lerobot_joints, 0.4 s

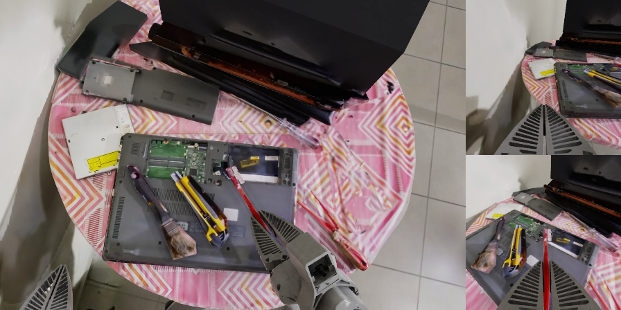R joints -54 -12 -27 -95 39 -68 -17, 445 2 72, 67 32 -67, 41 -91 -1, 11. L joints 82 22 -13 -117 -11 67 -21, 386 340 86, 80 -12 -59, -15 -99 -1, 0. Base. Camera 382 107 770, 26 -10 -96, -10 -99 7
{"right_j1.pos": -53.7, "right_j2.pos": -11.9, "right_j3.pos": -27.3, "right_j4.pos": -95.0, "right_j5.pos": 39.3, "right_j6.pos": -67.5, "right_j7.pos": -16.9, "right_grip.pos": 9, "left_j1.pos": 82.1, "left_j2.pos": 22.4, "left_j3.pos": -12.5, "left_j4.pos": -117.4, "left_j5.pos": -10.7, "left_j6.pos": 67.3, "left_j7.pos": -20.6, "left_grip.pos": 0, "forward.pos": 0.0, "left.pos": 0.0, "turn_left.pos": 0.0}

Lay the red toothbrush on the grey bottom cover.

{"right_j1.pos": -54.1, "right_j2.pos": -12.5, "right_j3.pos": -30.4, "right_j4.pos": -93.0, "right_j5.pos": 38.0, "right_j6.pos": -63.3, "right_j7.pos": -14.6, "right_grip.pos": 0, "left_j1.pos": 82.1, "left_j2.pos": 22.4, "left_j3.pos": -12.5, "left_j4.pos": -117.4, "left_j5.pos": -10.7, "left_j6.pos": 67.3, "left_j7.pos": -20.6, "left_grip.pos": 0, "forward.pos": 0.0, "left.pos": 0.2, "turn_left.pos": 0.0}
